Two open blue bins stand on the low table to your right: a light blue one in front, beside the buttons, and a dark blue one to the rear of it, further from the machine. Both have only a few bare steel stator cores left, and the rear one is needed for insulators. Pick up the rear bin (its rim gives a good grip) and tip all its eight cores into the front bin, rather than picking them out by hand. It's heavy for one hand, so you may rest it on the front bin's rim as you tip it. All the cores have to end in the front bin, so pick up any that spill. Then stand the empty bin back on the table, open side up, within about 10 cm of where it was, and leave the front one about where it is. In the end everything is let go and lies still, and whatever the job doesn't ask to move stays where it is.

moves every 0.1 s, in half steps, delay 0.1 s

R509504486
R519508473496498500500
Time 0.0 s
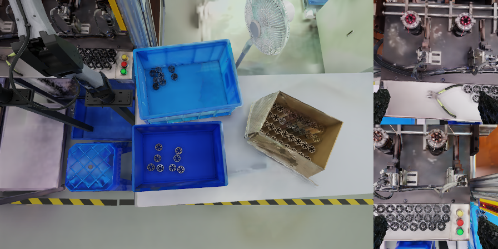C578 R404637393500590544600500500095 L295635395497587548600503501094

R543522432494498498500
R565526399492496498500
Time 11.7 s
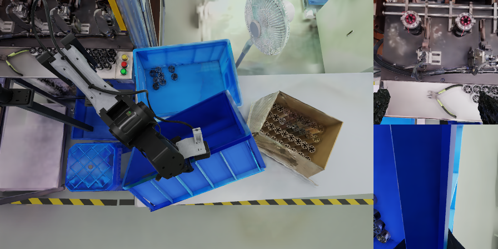C578 R507642244555576466515451414014 L295635395497587548600503501094

R506494492
R506494492
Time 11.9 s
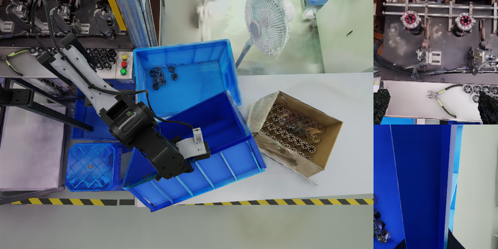C578 R507642244556576466515450414014 L295635395497587548600503501094

R504496494
R502498496
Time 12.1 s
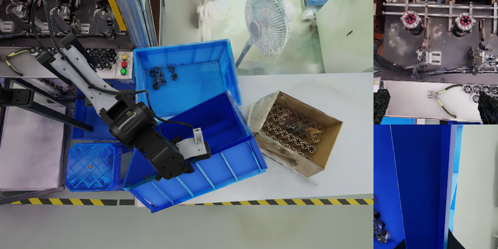C578 R508641243556575465515450415014 L295635395497587548600503501094

R502502496
R500504498
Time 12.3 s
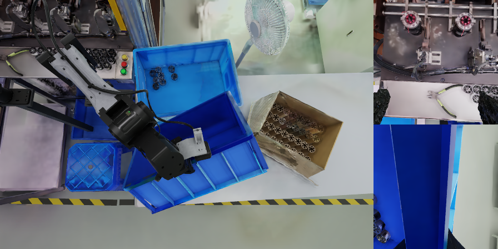C578 R508641243557575465514449415014 L295635395497587548600503501094

R500506498
R500506498
R506496504498498500490
R512486509496496496490
R531460529490486490490
R548434546483478483490
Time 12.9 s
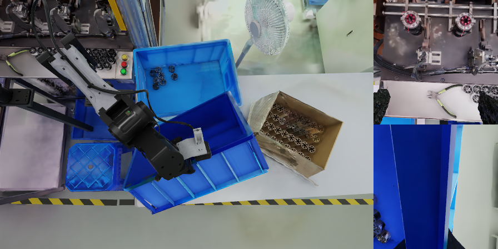C578 R508640243557574465514449415014 L295635395497587548600503501094

R567400573477468473490
R582370596472458463490
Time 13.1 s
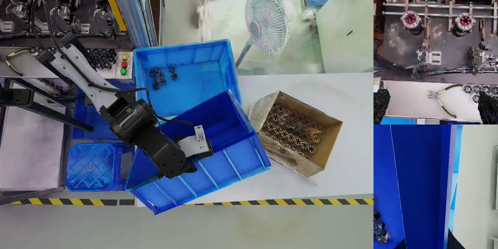C578 R512638246560572466518446418014 L295635395497587548600503501094

R579348614470454453490
R572332627469450445490
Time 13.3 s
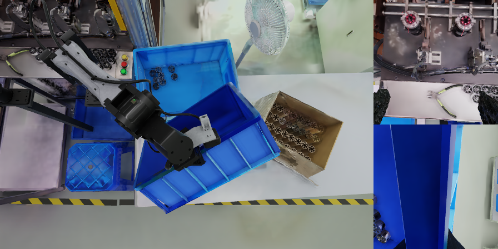C578 R518633253567568469523442422014 L295635395497587548600503501094

R554326636469450439490
R542330640471452437490
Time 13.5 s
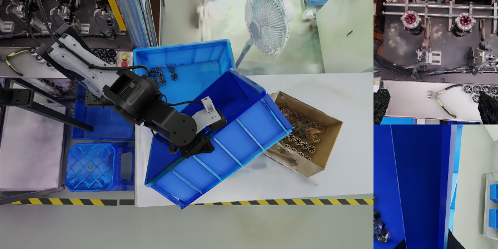C578 R523624263576560474526436428014 L295635395497587548600503501094

R531344647473454437490
R525362649479456439490
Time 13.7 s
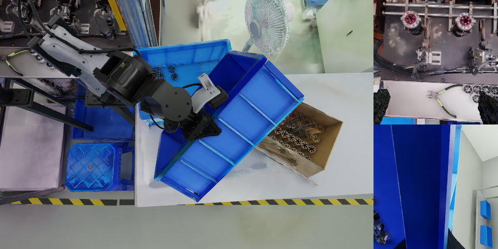C578 R525612274586548480524429434014 L295635395497587548600503501094

R521380651485456441490
R519390651489458442490
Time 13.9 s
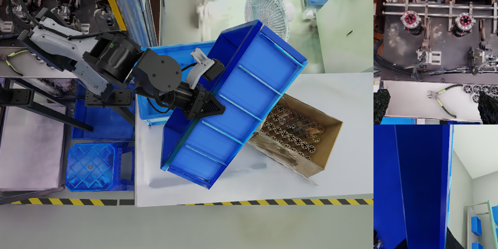C578 R526605286592538489524424440013 L295635395497587548600503501094

R513394650495462440490
R515378643497464430490
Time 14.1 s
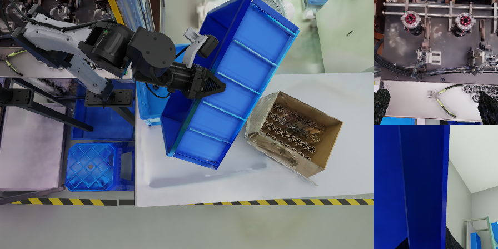C578 R526604299594534500528424442012 L295635395497587548600503501094

R508368630500468422490
R499362618504468416490
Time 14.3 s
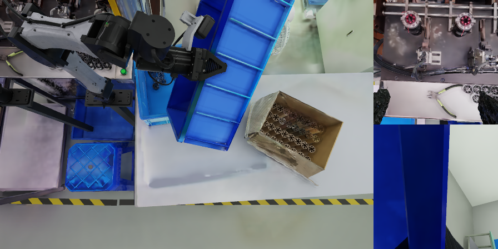C578 R527602311596527510528422444012 L295635395497587548600503501094

R491368599508472412490
R484374585510474411490
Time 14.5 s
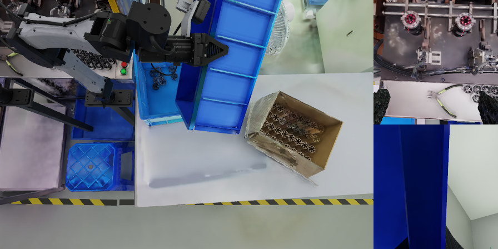C578 R528600320596517520526421444012 L295635395497587548600503501094

R479380569512476411490
R473380559514480411490
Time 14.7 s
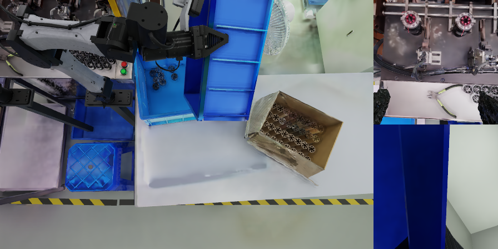C578 R528601326596509528524421444012 L295635395497587548600503501094

R466378544516484411490
R458372536518486409490
